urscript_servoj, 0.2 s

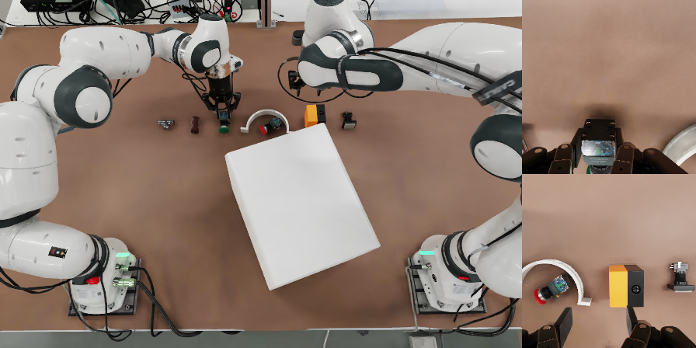R joints 46 22 -8 -104 4 126 36, 499 -119 190, 0 0 -100, 1 -100 0, 62. L joints -12 52 -23 -84 9 113 -36, 519 174 27, -36 0 -93, 1 -100 -1, 37. Camera -90 22 1040, 35 1 -94, -1 -100 -2
servoj([0.7959, 0.3849, -0.1336, -1.8081, 0.0699, 2.2002, 0.6262]) # right
rq_move(77) # right
servoj([-0.2164, 0.8999, -0.4095, -1.4578, 0.1544, 1.9798, -0.6359]) # left
rq_move(149) # left

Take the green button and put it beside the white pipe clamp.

servoj([0.7959, 0.3849, -0.1333, -1.8081, 0.0698, 2.2010, 0.6262]) # right
rq_move(76) # right
servoj([-0.2214, 0.9071, -0.4062, -1.4522, 0.1594, 1.9873, -0.6312]) # left
rq_move(66) # left
